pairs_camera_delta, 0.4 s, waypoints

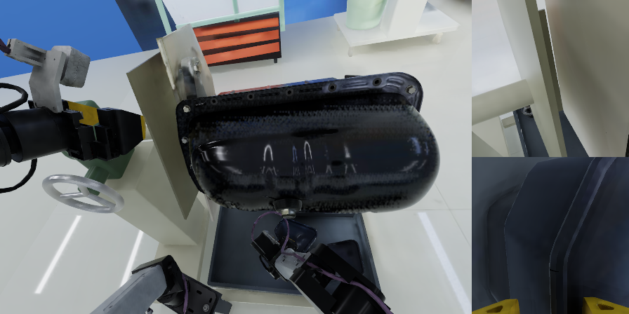R 192 346 825, 34 11 93, 45 -89 -6, 29. L -191 -61 347, 44 -31 84, 90 21 -40, 94. Camera 1031, -20 -61 -76

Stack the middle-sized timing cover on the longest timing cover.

R: position x=+0 y=+1 z=+4 rotation rx=-0.8 ry=-0.8 rz=-0.6 grip=-1 | L: position x=+0 y=+0 z=+0
